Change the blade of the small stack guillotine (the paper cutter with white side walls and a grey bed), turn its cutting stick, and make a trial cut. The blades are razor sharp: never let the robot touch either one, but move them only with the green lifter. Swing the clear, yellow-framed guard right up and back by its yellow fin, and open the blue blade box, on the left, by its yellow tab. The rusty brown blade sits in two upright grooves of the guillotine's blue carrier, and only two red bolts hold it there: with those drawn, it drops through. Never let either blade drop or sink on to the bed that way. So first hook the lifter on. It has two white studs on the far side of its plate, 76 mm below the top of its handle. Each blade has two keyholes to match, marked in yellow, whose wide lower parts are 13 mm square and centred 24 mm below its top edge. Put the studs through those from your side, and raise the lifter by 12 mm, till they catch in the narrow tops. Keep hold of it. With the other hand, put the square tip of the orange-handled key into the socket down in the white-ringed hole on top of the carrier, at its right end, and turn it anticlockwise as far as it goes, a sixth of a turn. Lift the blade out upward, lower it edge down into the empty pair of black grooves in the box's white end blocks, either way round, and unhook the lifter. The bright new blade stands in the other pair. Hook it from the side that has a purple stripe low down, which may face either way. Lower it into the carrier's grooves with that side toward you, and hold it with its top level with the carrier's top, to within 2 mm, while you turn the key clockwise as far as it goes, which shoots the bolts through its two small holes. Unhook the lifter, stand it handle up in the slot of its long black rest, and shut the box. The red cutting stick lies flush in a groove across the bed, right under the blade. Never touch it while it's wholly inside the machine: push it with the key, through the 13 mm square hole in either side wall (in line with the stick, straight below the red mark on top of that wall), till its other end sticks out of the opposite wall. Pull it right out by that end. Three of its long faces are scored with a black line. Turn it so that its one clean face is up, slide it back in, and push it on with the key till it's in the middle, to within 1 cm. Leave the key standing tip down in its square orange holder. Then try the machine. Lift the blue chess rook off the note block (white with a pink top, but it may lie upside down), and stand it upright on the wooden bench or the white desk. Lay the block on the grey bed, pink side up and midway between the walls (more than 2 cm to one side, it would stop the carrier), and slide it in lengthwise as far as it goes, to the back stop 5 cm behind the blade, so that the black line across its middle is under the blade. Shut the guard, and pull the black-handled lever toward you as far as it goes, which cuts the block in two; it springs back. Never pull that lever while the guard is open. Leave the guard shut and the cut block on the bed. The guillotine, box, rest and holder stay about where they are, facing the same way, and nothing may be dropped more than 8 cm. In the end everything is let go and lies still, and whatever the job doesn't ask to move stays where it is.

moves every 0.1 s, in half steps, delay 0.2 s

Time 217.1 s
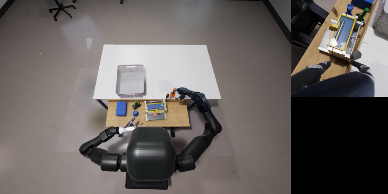C566 R564724350448583479457496590041e618702282 L484740301547503588588495453069e389736245

R503504497
hold
hold
hold
hold
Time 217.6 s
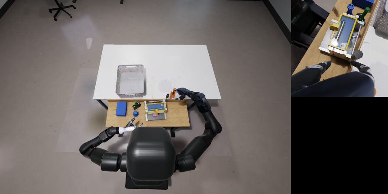C566 R564725350448583478457497590041e618702281 L484740301547503588588495453069e389736245

hold
hold
hold
hold
hold
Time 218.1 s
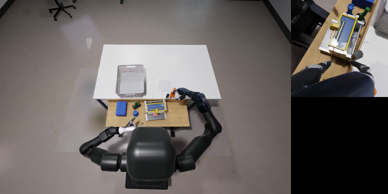C566 R564725350448583478457497590041e618702281 L484740301547503588588495453069e389736245

hold
hold
hold
hold
hold
